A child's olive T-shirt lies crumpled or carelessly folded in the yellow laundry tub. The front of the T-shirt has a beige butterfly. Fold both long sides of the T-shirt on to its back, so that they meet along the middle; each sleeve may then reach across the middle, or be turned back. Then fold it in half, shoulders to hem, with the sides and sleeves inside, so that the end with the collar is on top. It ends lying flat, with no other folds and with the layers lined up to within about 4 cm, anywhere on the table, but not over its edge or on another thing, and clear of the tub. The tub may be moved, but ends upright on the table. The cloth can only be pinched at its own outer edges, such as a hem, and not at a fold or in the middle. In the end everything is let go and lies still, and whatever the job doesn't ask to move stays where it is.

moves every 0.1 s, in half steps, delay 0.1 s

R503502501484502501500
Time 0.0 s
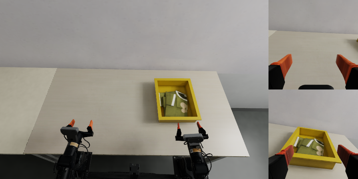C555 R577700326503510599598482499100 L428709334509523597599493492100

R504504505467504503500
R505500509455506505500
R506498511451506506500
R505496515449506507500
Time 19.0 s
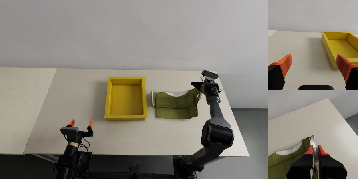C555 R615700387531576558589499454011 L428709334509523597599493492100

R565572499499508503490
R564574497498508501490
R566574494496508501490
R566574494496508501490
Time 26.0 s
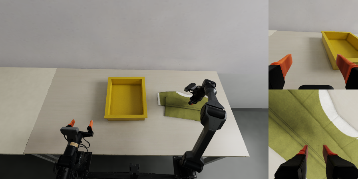C555 R606740380490599505575504566035 L428709334509523597599493492100

R468502488502450495500
R472500486502450495500
R473502488502448495500
R475502488502448495500
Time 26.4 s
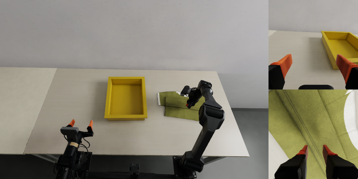C555 R601741378489599502556505583035 L428709334509523597599493492100

R475502488504448494500
R477504489504448494500
R478506491504448494500
R483526495504464494500
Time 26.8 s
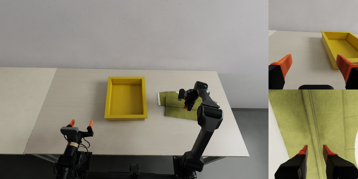C555 R595742375489599498530505595035 L428709334509523597599493492100

R489544498504478494500
R496534501505492496500
R503522501
R506510500
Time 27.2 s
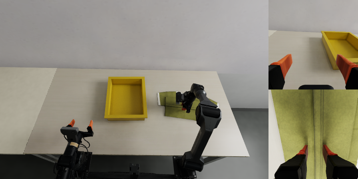C555 R592747375490599499518503598035 L428709334509523597599493492100

R506506500
R506506500501498497465
R506506500499498498465
R504504499499500498480
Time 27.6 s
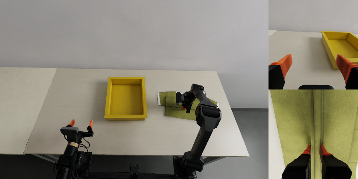C555 R592747375490599499517503598016 L428709334509523597599493492100

R504504499499500498489
R504504499499500498489
R502502499500500500489
R515502518500506500490
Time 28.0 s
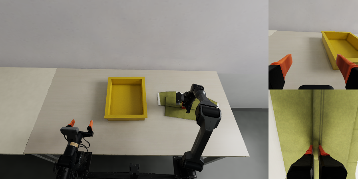C555 R593748375490600499517503599011 L428709334509523597599493492100

R524500534500512500490
R530498545500514500490
R528498537502514499490
R526500533504514499490
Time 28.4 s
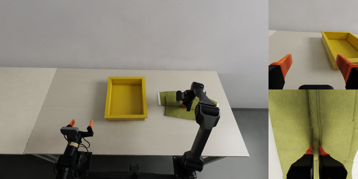C555 R594747379490599497519505598011 L428709334509523597599493492100

R528500531504514499490
R529500534506514498490
R530500532506512498490
R528500531506512498490
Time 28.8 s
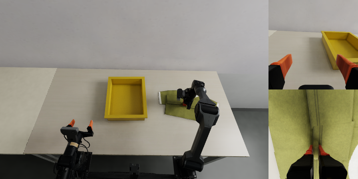C555 R596747382490599497522505597011 L428709334509523597599493492100

R527500529506512498490
R527500529506512498490
R527500529506512498490
R525500523506510498490
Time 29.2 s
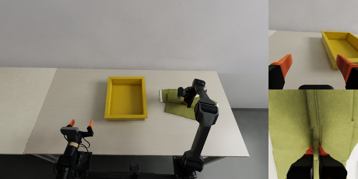C555 R598747384490599498525505597011 L428709334509523597599493492100

R521500518504508499490
R517500513503506497490
R516500509503506497490
R516500509504506499490
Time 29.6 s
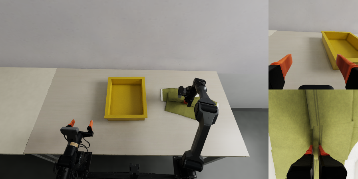C555 R599747386490599498527504596011 L428709334509523597599493492100

R516500509504506499490
R513500508
R510500505
R508502504
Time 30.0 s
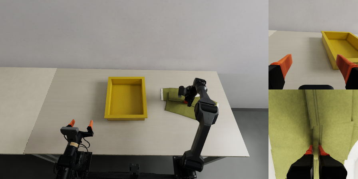C555 R599747387490599499529504596011 L428709334509523597599493492100

R508502504
R504500501
R503500501
hold
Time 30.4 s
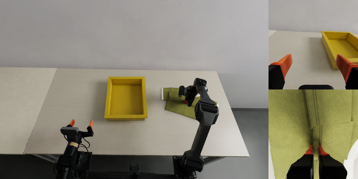C555 R600747387490600500529503596011 L428709334509523597599493492100

hold
R517498524503508497490
R532498548509516495490
R526498540508514497490
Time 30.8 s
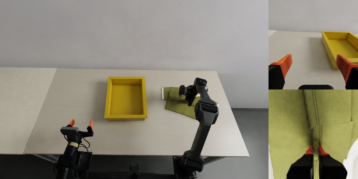C555 R602747390491600502532501595011 L428709334509523597599493492100

R510500518502506499490
R497452497506506498490
R491402486513510495490
R485366476519510493490
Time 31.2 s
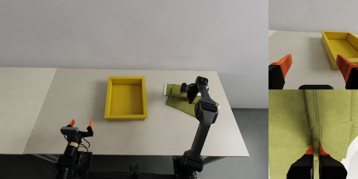C555 R606746393494600506538496592011 L428709334509523597599493492100

R476342468523508494490
R465342455522506497490
R458350445521504499490
R447364427519504500490
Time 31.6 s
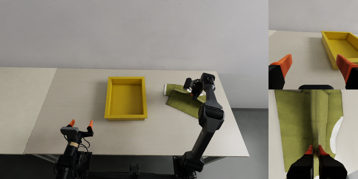C555 R606723389500598520544482588011 L428709334509523597599493492100

R438378412515504501490
R431410410510502505490
R429438412506498506490
R432456414502498506490
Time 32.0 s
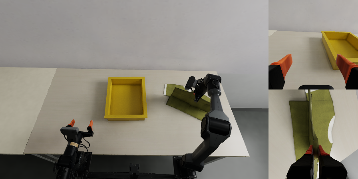C555 R601705377503595530548472583011 L428709334509523597599493492100

R429474417498498507490
R427488417496496508490
R426498416493496511490
R427510417491496510490
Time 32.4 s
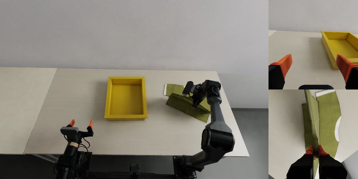C555 R592702364502596529550474582011 L428709334509523597599493492100

R428520419489496510490
R426526422487494511490
R431534424482494510490
R433538428481494511490
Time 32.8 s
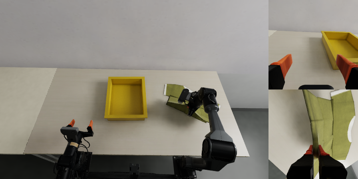C555 R585706354499597524551480584011 L428709334509523597599493492100

R433542430479494512490
R438550431476494510490
R441554434474494509490
R442558436474494509490
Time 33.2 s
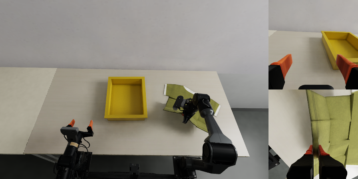C555 R578714344496599512551491586011 L428709334509523597599493492100

R446560441481496507490
R446566441487496506490
R449568444494496506490
R449566446496496506490
